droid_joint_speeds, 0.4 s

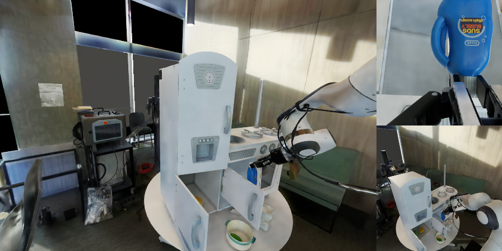R joints -13 0 -5 -137 90 150 -119, 577 -131 364, 71 31 -63, -38 92 2, 24. Camera 44 492 747, 88 -40 -24, -41 -91 3

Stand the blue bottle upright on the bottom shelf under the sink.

[0.12, 0.77, 0.01, 0.46, 1.23, -0.15, -0.94, 1.00]
